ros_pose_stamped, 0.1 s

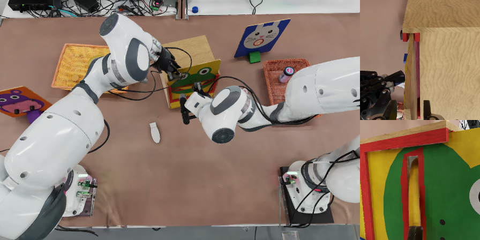R 362 -42 211, 80 18 -57, 55 15 82, 0. L 378 25 315, 13 -50 -85, 97 24 0, 30. Camera -98 23 1034, 35 0 -94, -1 -100 -1
right_pose: {position: {x: 0.3619, y: -0.0418, z: 0.2106}, orientation: {x: 0.547, y: 0.698, z: 0.357, w: 0.293}}
right_gripper: {position: 0.0000}
left_pose: {position: {x: 0.3781, y: 0.0249, z: 0.3149}, orientation: {x: 0.592, y: 0.759, z: -0.164, w: 0.214}}
left_gripper: {position: 0.0297}

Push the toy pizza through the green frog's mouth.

right_pose: {position: {x: 0.3747, y: -0.0352, z: 0.1959}, orientation: {x: 0.546, y: 0.700, z: 0.363, w: 0.284}}
left_pose: {position: {x: 0.3781, y: 0.0250, z: 0.3149}, orientation: {x: 0.592, y: 0.759, z: -0.164, w: 0.214}}
left_gripper: {position: 0.0303}
